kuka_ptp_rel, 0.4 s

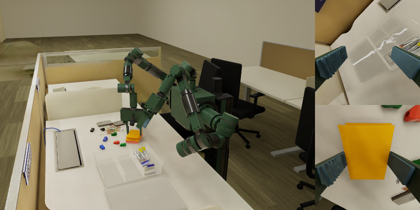R joints 36 98 -25 -78 133 73 15, 452 -23 49, 0 0 -100, 83 -55 0, 75. L joints -24 56 -39 -107 -89 125 -29, 536 378 279, 57 2 -82, -51 -78 -38, 86. Torso joints 509. Base. Head -18 46. Camera 899 1464 791, -35 -87 -34, -93 37 0

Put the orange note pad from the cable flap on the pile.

R: PTP_REL {A1 -0.35, A2 0.11, A3 -0.27, A4 0.00, A5 -0.29, A6 -0.57, A7 0.19}
R: GRIP(64.2)
